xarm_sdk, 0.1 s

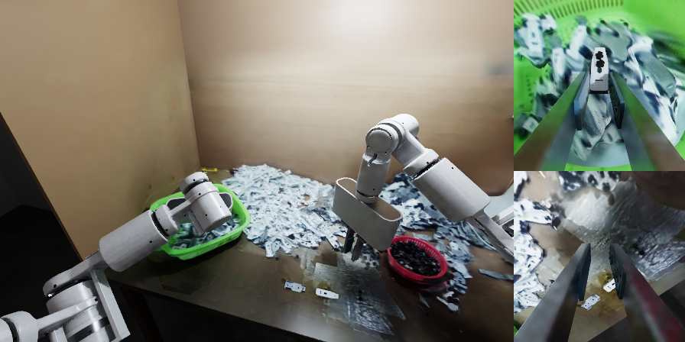R 482 -233 79, 0 0 -100, -91 -41 0, 19. L 629 176 59, 55 14 -82, 20 -98 -3, 19. Base. Camera 51 6 590, 86 0 -52, -1 -100 -2
right.set_servo_cartesian([481.6, -233.1, 78.9, -179.9, -0.2, -65.6])
right.set_gripper_position(175)
left.set_servo_cartesian([629.4, 176.0, 58.9, -178.0, -34.7, 10.7])
left.set_gripper_position(171)
base.move(0.0, 0.0, 0.0)

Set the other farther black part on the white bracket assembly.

right.set_servo_cartesian([481.6, -233.1, 78.8, -179.9, -0.2, -65.7])
left.set_servo_cartesian([629.6, 178.7, 57.9, -177.5, -34.3, 10.7])
left.set_gripper_position(266)
